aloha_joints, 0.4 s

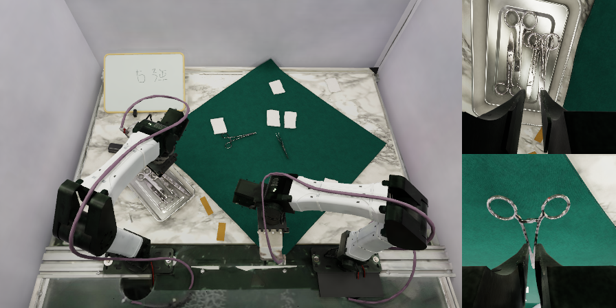R joints 70 86 60 -64 0 -110, 120 -74 78, 0 -2 -100, 1 100 -2, 10. L joints -23 82 63 -64 -27 -74, 253 250 110, 27 38 -89, 80 -60 -1, 22. Camera -172 45 946, 49 -1 -87, -1 -100 1
[-0.405, 1.424, 1.091, -1.109, -0.467, -1.288, 0.25, 1.228, 1.509, 1.043, -1.122, 0.006, -1.913, 0.12]

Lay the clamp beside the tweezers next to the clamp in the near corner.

[-0.405, 1.424, 1.091, -1.109, -0.467, -1.288, 0.24, 0.852, 1.454, 0.996, -1.131, 0.000, -1.588, 0.00]
